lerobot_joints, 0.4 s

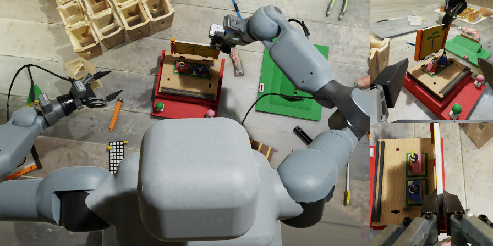R joints -23 53 -26 79 5 -29 -57, 505 -85 224, 10 50 -86, 99 -17 2, 6. L joints 60 -20 22 -81 -66 -36 48, 370 233 295, 46 -87 -17, -86 -49 16, 79. Camera 13 18 1544, 17 -1 -99, -3 -100 0
{"right_j1.pos": -22.6, "right_j2.pos": 53.0, "right_j3.pos": -25.8, "right_j4.pos": 78.8, "right_j5.pos": 5.5, "right_j6.pos": -28.9, "right_j7.pos": -57.2, "right_grip.pos": 6, "left_j1.pos": 59.6, "left_j2.pos": -20.0, "left_j3.pos": 22.2, "left_j4.pos": -81.0, "left_j5.pos": -66.4, "left_j6.pos": -35.8, "left_j7.pos": 48.1, "left_grip.pos": 78}

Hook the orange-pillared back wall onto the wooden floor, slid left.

{"right_j1.pos": -23.3, "right_j2.pos": 54.4, "right_j3.pos": -26.5, "right_j4.pos": 76.0, "right_j5.pos": 4.9, "right_j6.pos": -28.5, "right_j7.pos": -56.3, "right_grip.pos": 0, "left_j1.pos": 60.0, "left_j2.pos": -20.2, "left_j3.pos": 21.6, "left_j4.pos": -81.1, "left_j5.pos": -66.2, "left_j6.pos": -35.6, "left_j7.pos": 48.2, "left_grip.pos": 79}
